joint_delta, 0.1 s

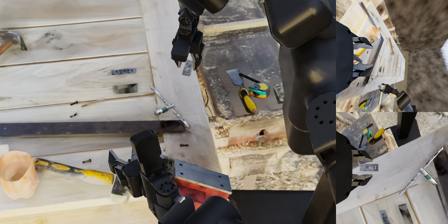R joints -94 -83 115 -142 -28 69 39, 274 -332 28, 0 0 -100, 97 -25 0, 41. L joints -64 93 -68 -130 78 12 -22, 419 182 276, 47 -81 -34, -86 -50 0, 51. Camera 317 806 1173, 1 -63 -77, -100 -1 0

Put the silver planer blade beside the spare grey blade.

R518507509513498483474499 L500500500500500500500501
